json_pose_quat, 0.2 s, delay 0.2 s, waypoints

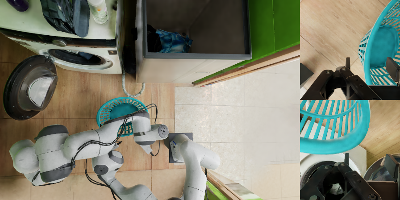R 145 179 541, 51 24 -83, -52 85 -8, 61. L 103 -127 539, -17 25 -95, 76 65 4, 61. Camera 278 -40 1635, 5 -13 -99, 0 -99 13
{"right": {"position": [0.145, 0.179, 0.541], "rotation": [0.290, -0.271, 0.917, 0.044], "gripper": 0.061}, "left": {"position": [0.103, -0.127, 0.539], "rotation": [0.131, -0.409, -0.900, -0.080], "gripper": 0.061}}

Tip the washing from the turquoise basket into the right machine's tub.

{"right": {"position": [0.144, 0.172, 0.541], "rotation": [0.283, -0.269, 0.920, 0.037]}, "left": {"position": [0.105, -0.125, 0.540], "rotation": [0.143, -0.414, -0.895, -0.086]}}
